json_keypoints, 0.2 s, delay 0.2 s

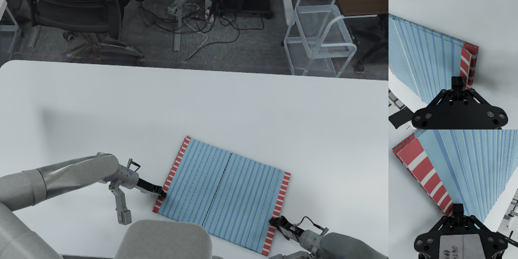R 266 -299 17, 50 55 -67, 45 49 74, 0. L 331 72 21, -5 -65 -76, 23 73 -64, 0. Camera -34 -47 1176, 48 2 -88, 6 -100 1
{"right": {"points": [205.9, -365.2, 97.3, 261.0, -303.9, 9.5, 270.1, -294.1, 24.4]}, "left": {"points": [336.7, 150.3, 112.0, 332.8, 79.4, 14.8, 328.2, 64.8, 27.7]}}

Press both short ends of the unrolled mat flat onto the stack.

{"right": {"points": [207.5, -364.2, 95.1, 262.9, -302.6, 7.8, 272.0, -292.8, 22.7]}, "left": {"points": [337.3, 151.1, 108.4, 333.3, 80.3, 11.1, 328.8, 65.7, 23.9]}}
